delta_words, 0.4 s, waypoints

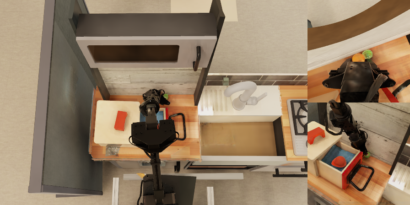R -4 1034 354, 13 92 36, 94 0 -34, 32. Camera 1062, -2 95 31, 100 2 0

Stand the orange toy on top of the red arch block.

R down 1 away 3 tipaway 1 close 1
